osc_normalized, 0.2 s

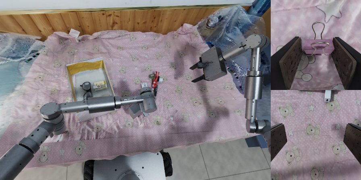R 537 -373 188, 4 41 -91, 100 -10 0, 74. L 380 -77 15, -5 -2 -100, -55 84 1, 36. Camera 153 27 872, 40 -9 -91, -7 -100 6

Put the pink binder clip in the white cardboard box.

[0.000, 0.000, 0.000, 0.000, 0.000, 0.000, -0.90, 0.000, 0.000, 0.000, 0.000, 0.000, 0.000, 0.30]
